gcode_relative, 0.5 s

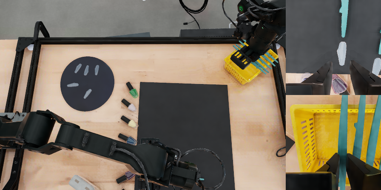R 255 -313 79, -3 -2 -100, 65 -76 -1, 6. L -111 21 46, 0 3 -100, -100 2 1, 18. Camera -192 23 887, 37 2 -93, 1 -100 -2

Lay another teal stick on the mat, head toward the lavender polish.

T1 G91 G1 X0.6 Y-0.3 Z21.1 A0.2 B-0.1 C17.2 S1.9
T2 G91 G1 X17.5 Y8.2 Z14.1 A0.0 B0.0 C0.0 S18.6
